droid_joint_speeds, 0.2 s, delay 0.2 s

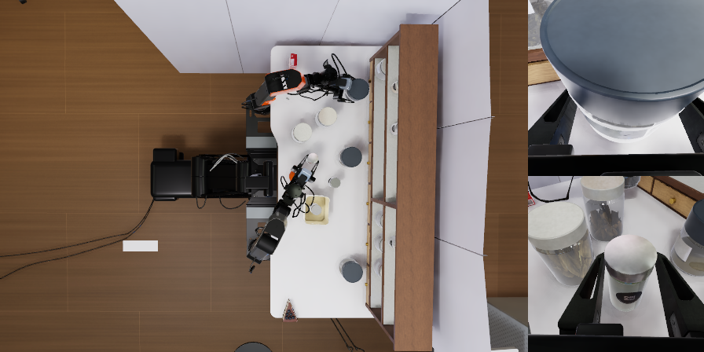R joints 62 108 -35 -61 -3 2, 220 79 122, 50 83 -22, 86 -52 1, 43. L joints 15 101 -26 -52 -24 10, 397 368 85, 91 -18 -36, -19 -98 0, 85. Camera 10 55 2001, 1 -3 -100, 100 2 1

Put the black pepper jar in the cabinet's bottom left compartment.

[-0.01, -0.01, 0.00, 0.01, 0.00, 0.00, 0.70, 0.00, 0.00, 0.00, 0.00, 0.00, 0.00, 0.24]
